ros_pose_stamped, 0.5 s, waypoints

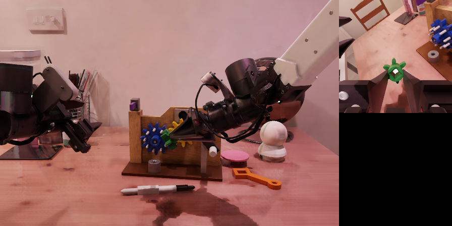R 287 -24 148, 26 85 -45, 79 -46 -41, 25. L 258 157 201, 88 -44 -16, 45 68 58, 59. Camera -338 -16 350, 97 1 -23, 2 -100 0
right_pose: {position: {x: 0.2870, y: -0.0236, z: 0.1483}, orientation: {x: -0.787, y: -0.330, z: -0.335, w: 0.400}}
right_gripper: {position: 0.0246}
left_pose: {position: {x: 0.2579, y: 0.1569, z: 0.2011}, orientation: {x: 0.398, y: 0.650, z: 0.054, w: 0.645}}
left_gripper: {position: 0.0585}

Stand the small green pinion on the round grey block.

right_pose: {position: {x: 0.2997, y: -0.0282, z: 0.1865}, orientation: {x: -0.648, y: -0.320, z: -0.427, w: 0.544}}
right_gripper: {position: 0.0000}
left_pose: {position: {x: 0.2678, y: 0.0959, z: 0.1978}, orientation: {x: 0.531, y: 0.502, z: 0.074, w: 0.679}}
left_gripper: {position: 0.0665}
